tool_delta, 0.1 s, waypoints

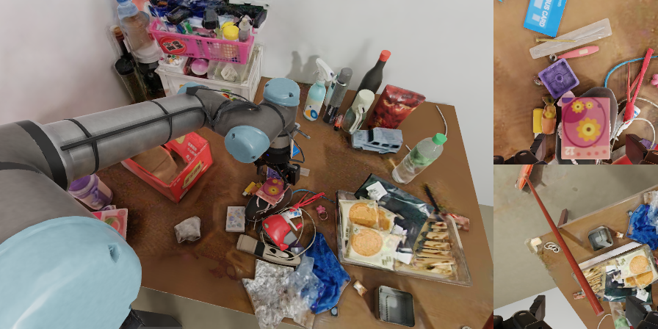R 388 375 -105, 28 88 38, -80 -1 61, 88. L 77 698 367, 1 99 -15, 80 -10 -59, 88. Camera 809, 0 86 52, 100 0 0

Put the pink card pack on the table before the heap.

L500503520500501500500
